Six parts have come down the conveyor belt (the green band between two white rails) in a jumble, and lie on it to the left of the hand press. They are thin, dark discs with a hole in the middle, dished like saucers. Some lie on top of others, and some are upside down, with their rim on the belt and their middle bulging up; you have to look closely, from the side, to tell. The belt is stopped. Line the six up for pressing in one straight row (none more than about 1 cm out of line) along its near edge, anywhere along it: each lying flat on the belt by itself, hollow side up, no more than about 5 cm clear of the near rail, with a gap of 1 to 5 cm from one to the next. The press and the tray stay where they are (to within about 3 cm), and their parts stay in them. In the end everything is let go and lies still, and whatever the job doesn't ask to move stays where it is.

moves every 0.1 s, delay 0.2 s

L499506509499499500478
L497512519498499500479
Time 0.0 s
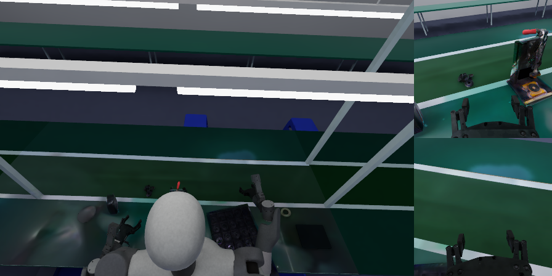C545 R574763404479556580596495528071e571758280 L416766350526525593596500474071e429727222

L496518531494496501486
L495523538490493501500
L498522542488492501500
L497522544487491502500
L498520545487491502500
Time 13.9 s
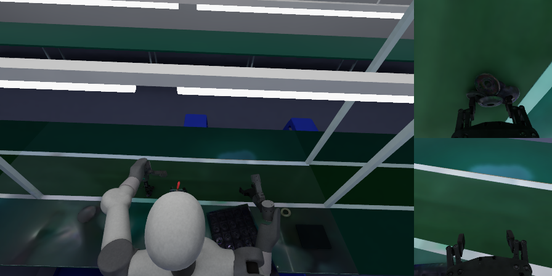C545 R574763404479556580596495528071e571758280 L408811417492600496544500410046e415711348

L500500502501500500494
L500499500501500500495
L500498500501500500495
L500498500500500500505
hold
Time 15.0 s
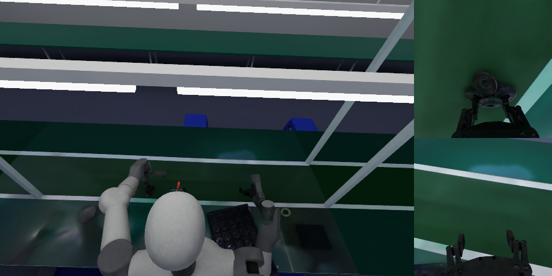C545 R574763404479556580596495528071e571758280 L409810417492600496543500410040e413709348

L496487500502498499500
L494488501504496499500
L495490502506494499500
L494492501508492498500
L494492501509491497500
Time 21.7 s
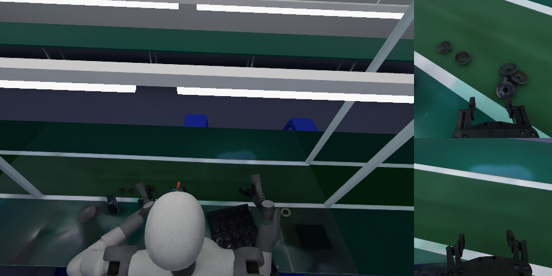C545 R574763404479556580596495528071e571758280 L409800398455563563581500558050e390741297

hold
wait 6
L498500508497499496500
L497500516494499492500
L494498525491497487500
L494499527487495482500
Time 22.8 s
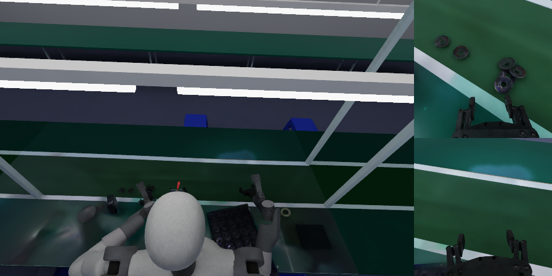C545 R574763404479556580596495528071e571758280 L411801400459570559581498559050e392742299

L493497529486494479500
L493498528486494478500
L493499527486494479500
L493500526485494479500
L494503525486494480500
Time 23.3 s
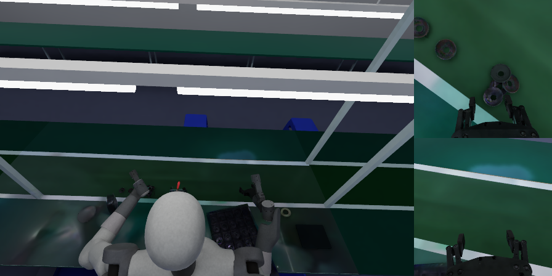C545 R574763404479556580596495528071e571758280 L409803411487593534573485567050e396739313

L495504524487494482500
L498507519491496487500
L499508515496497493500
L499506506498499497500
hold
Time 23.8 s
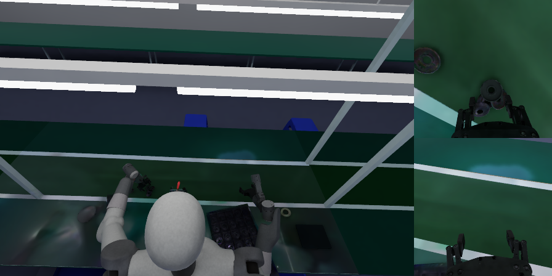C545 R574763404479556580596495528071e571758280 L407807421512598516563480575050e404732331

hold
hold
hold
L501502502499499501500
L502504503
L502504503499500502500
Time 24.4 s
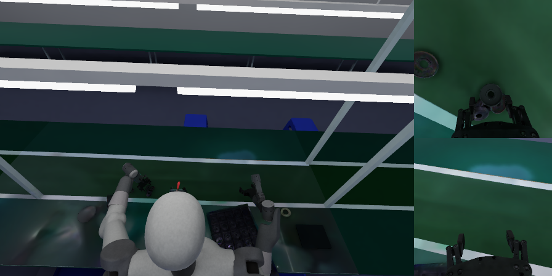C545 R574763404479556580596495528071e571758280 L407808421513598515562481576050e406730334

L500506502
L501506502
L500505500
L500504500
L500505500
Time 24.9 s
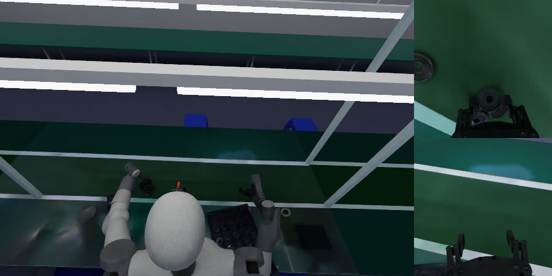C545 R574763404479556580596495528071e571758280 L408810422511598514562482576050e409729337

L500503500500500500485
L500502500500500500485
L500501500500500500490
L499500500500500500494
L499500500499500500495e498496502
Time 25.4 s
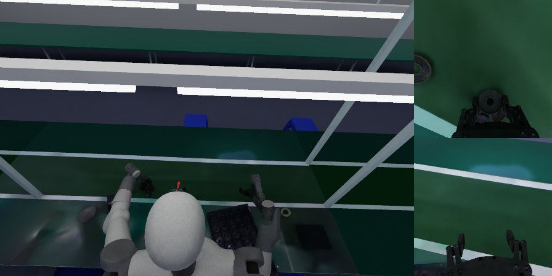C545 R574763404479556580596495528071e571758280 L408811423511598514562482576040e410729337

L499500500499500500495
L498500500500500501505
hold
hold
hold
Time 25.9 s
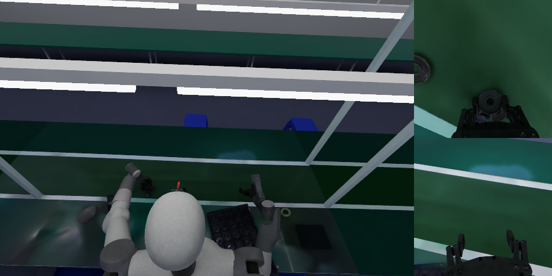C545 R574763404479556580596495528071e571758280 L408812423511598514563482576040e410728338

hold
hold
hold
hold
hold
